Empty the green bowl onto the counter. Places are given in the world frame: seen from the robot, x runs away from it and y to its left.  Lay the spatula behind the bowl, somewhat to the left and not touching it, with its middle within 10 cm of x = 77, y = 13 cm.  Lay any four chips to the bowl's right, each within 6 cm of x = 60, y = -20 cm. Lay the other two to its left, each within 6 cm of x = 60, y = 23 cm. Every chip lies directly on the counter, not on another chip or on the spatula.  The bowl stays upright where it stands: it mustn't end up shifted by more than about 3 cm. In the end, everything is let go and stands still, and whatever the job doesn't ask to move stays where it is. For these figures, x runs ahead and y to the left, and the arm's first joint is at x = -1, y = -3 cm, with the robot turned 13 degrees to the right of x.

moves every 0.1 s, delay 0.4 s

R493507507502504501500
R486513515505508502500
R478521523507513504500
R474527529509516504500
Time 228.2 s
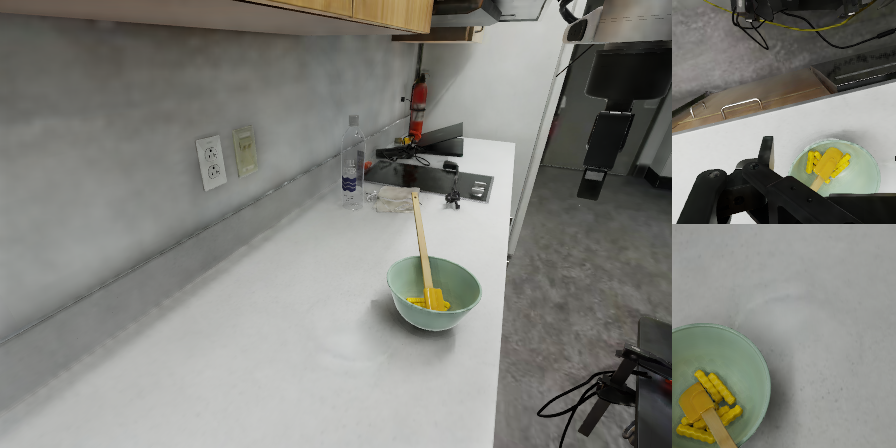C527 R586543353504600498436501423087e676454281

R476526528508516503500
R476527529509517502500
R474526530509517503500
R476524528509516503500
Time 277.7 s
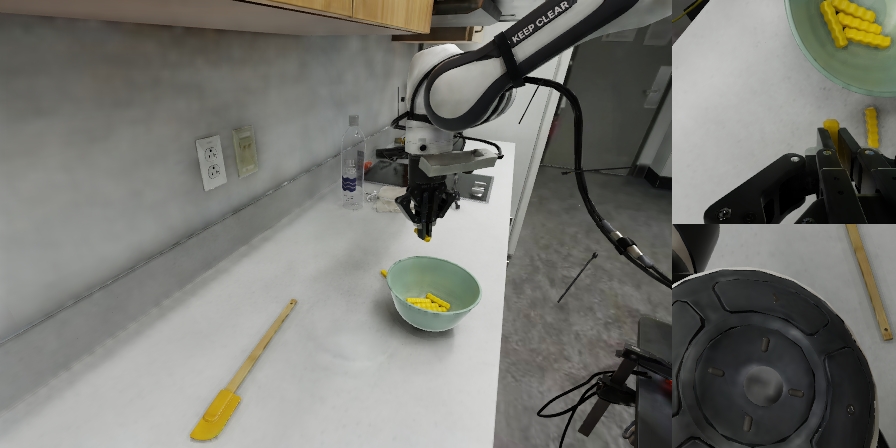C527 R548589403506599488406502466009e625470340

R495531499500496503492
R496524499501497503492
R496519500501497503492
R497516501502497503492
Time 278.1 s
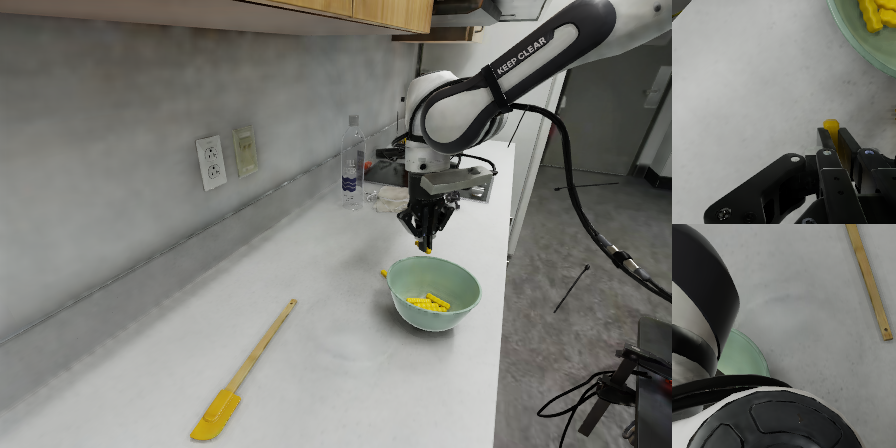C527 R551600406508599486407502463009e623475345

R497514501502497502492
R498512501501498502492
R498511500501498502492
R498511501501498503492
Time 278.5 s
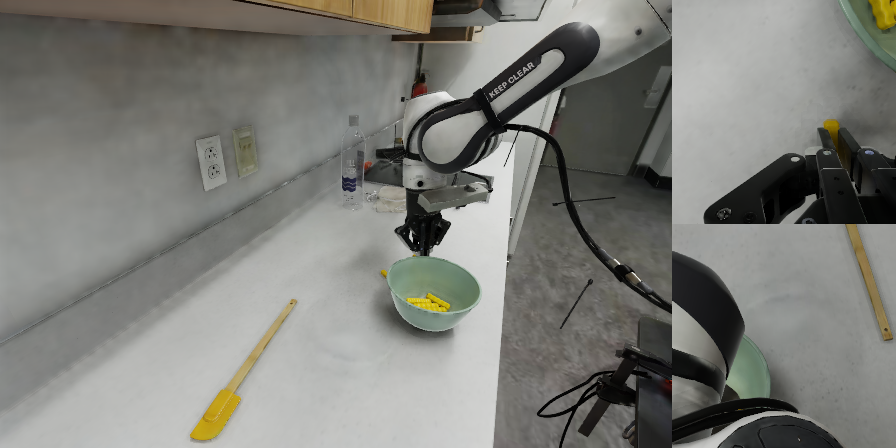C527 R550607405507599486407501462009e621478347

R497511502502498503492
R498509502502498503492
R498506502501498502492
R498504501501498502492
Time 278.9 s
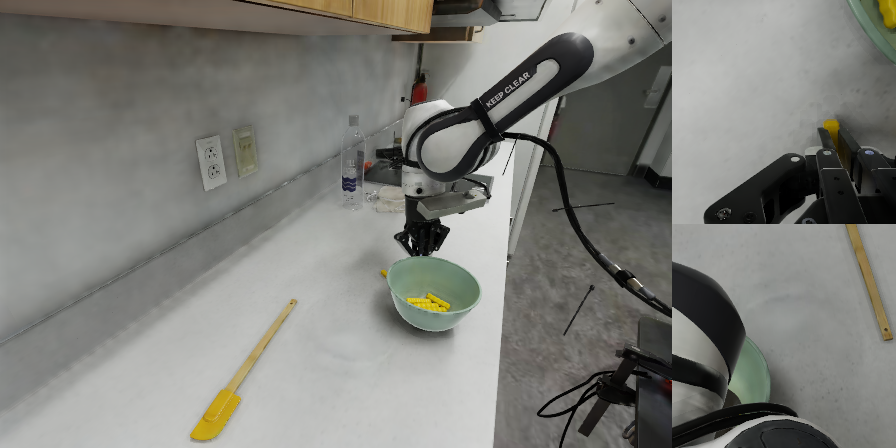C527 R550610404508599486408502462009e620480348

R498502502501498502492
R498501502501498502492
R498501502501498502492
R498501502501498502492
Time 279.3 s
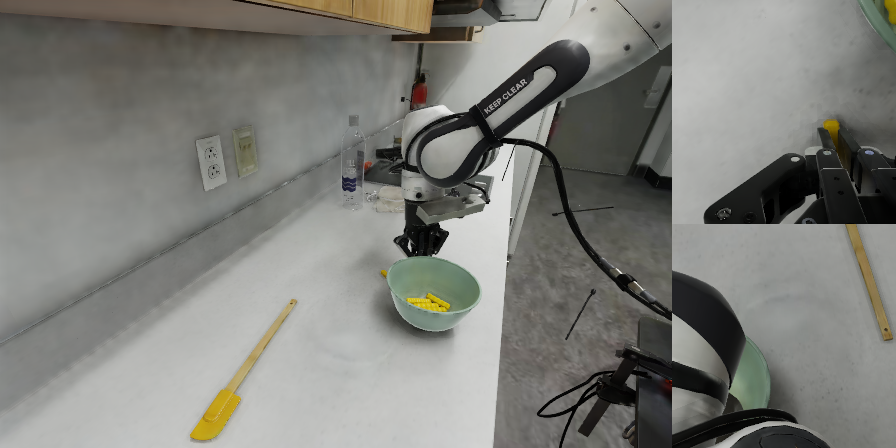C527 R550613404507599486408501462009e620480349

R499501501501499502514
R500501499501499501513
R501501498500499501512
R502500497
R502499498
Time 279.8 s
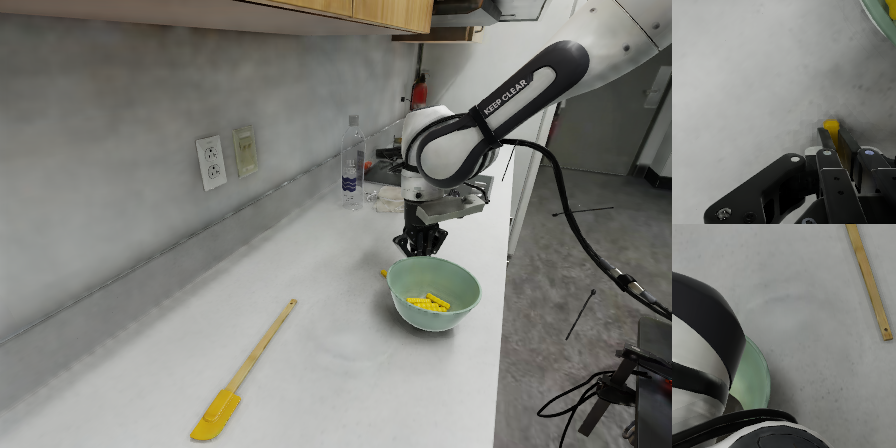C527 R549613405506599487408501461009e620481349

R501499499
R501498499
R501498499
R501498499
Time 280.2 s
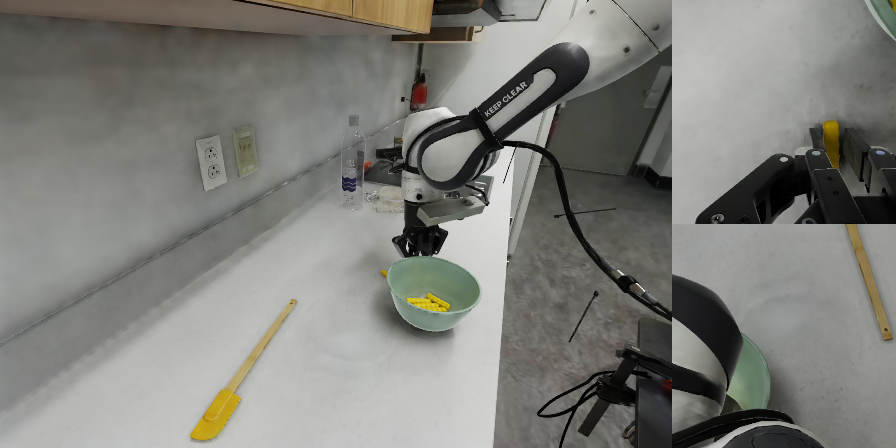C527 R549613405506599487408500460021e620481349

R501498499
R501498499
R501498499
R500498499
R500498499
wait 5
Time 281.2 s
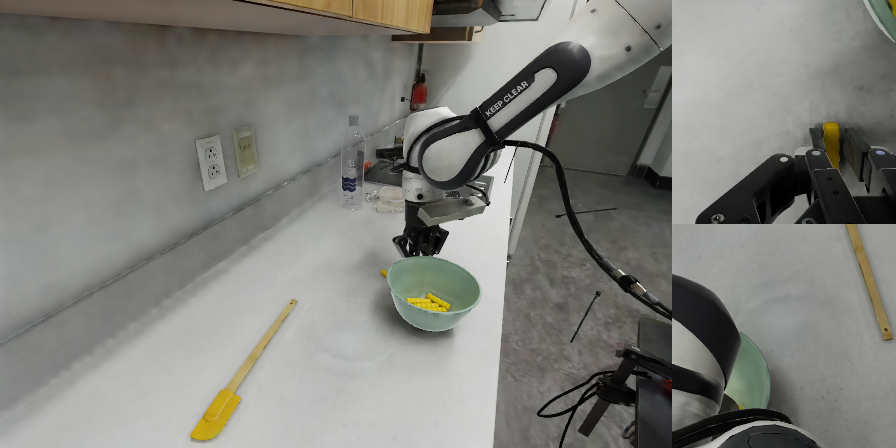C527 R549613405506599487408500460021e620480349

R499487500501499501500
R499474499502497501500
R499461497506490504500
R499452495510485506500
R499449490513481507500
R501450487514479507500
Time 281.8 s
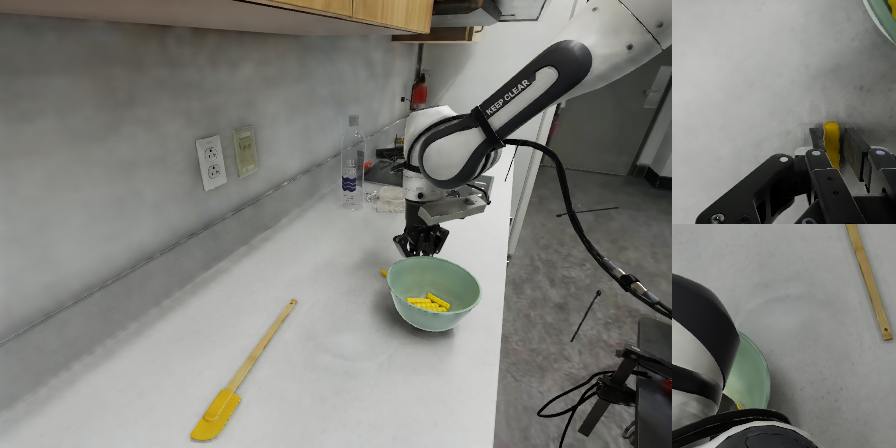C527 R549612405505599488409500459021e621479348

R500457481515477507500
R499464476516477507500
R497473471516477507500
R495480467516477507500
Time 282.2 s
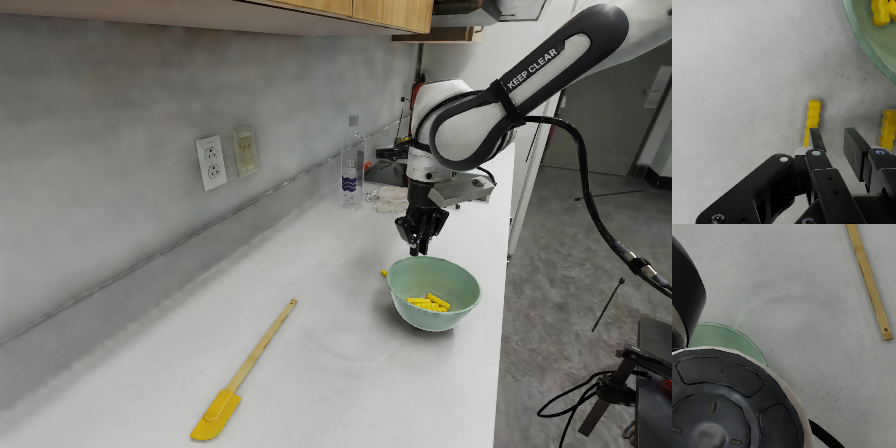C527 R547599405499600497415497447021e624471341

R493485463516476507500
R490489460516476507500
R489494460516476507500
R488497461516477508500
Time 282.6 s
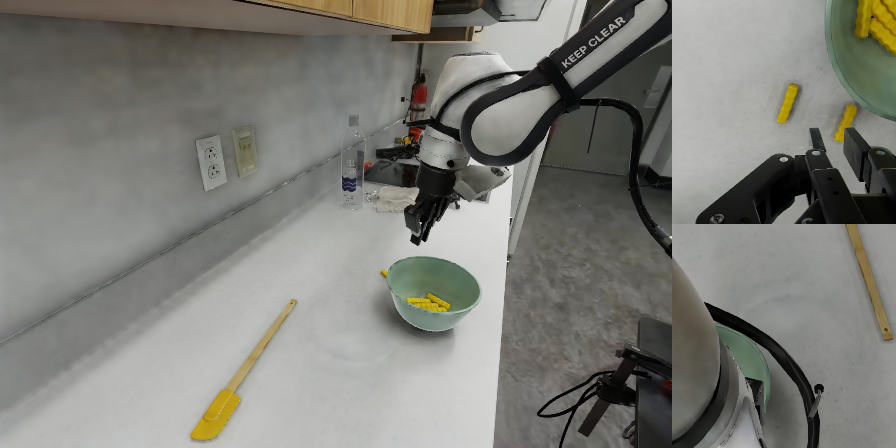C527 R544588399489599510429499429021e630462331

R487505465516477508500
R488511470514479508500
R491511478510486506500
R489513486506490505500
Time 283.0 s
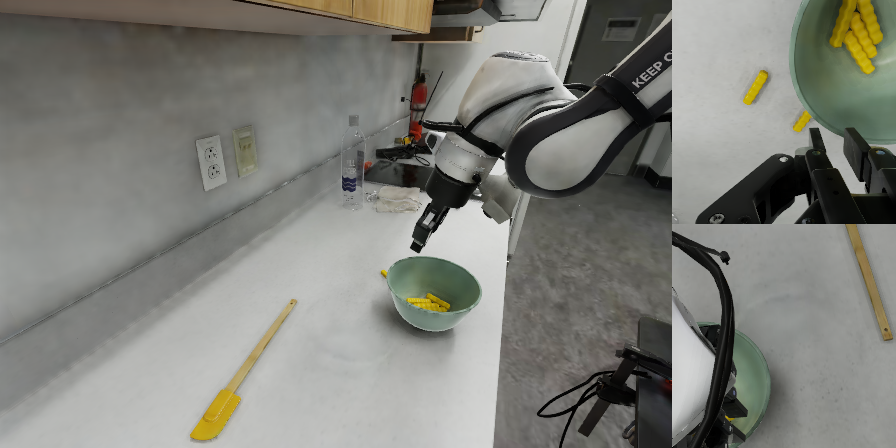C527 R541586388477595522448506415021e633458323

R488515492505492504500
R489516495504493503500
R487525496506490504500
R486524499506491503500
